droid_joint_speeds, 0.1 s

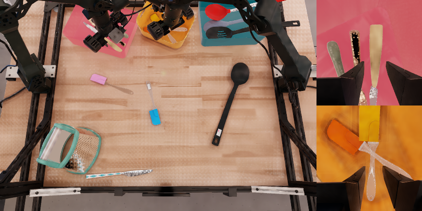R joints -26 141 119 -63 4 27, 230 -18 30, 11 7 -99, 59 -81 0, 26. L joints 38 105 62 -47 0 78, 188 216 23, 0 -1 -100, -76 65 -1, 34. Camera -300 27 831, 27 0 -96, 0 -100 0

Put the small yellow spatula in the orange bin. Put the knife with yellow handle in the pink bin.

[-0.01, -0.68, -0.28, -0.11, 0.01, 0.07, 0.67, -0.16, -0.36, 0.33, -0.66, 0.05, -0.26, 0.58]
